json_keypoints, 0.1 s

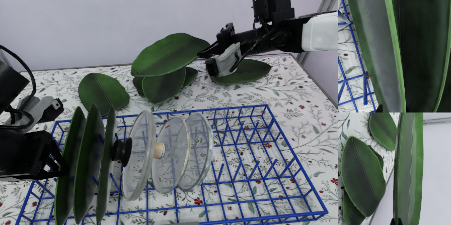R 530 -115 182, 38 83 -41, 26 33 91, 2. L 233 191 144, 16 -33 -93, -16 -94 31, 20. Camera 37 -11 486, 69 -1 -73, -6 -100 -3
{"right": {"points": [483.9, -214.3, 231.6, 526.9, -118.6, 172.4, 532.7, -111.4, 192.4]}, "left": {"points": [214.1, 231.4, 255.0, 230.0, 172.5, 149.7, 236.6, 210.1, 137.3]}}

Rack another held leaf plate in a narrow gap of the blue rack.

{"right": {"points": [483.8, -214.3, 231.3, 527.0, -118.2, 173.1, 532.2, -111.7, 191.2]}, "left": {"points": [215.0, 232.1, 257.9, 230.2, 173.2, 152.5, 236.9, 211.0, 140.1]}}
